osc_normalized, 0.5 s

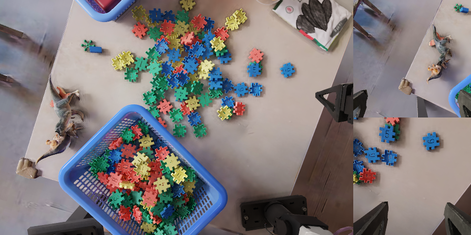R 334 -375 188, 22 4 -97, 5 -100 -3, 54. L 271 352 314, 48 1 -88, -1 -100 -1, 90. Camera 350 -29 550, -7 -5 -100, -12 -99 6

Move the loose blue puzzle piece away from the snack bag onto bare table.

[0.398, -0.164, -0.648, -0.054, 0.325, 0.156, -0.21, 0.000, 0.000, 0.000, 0.000, 0.000, 0.000, -1.00]
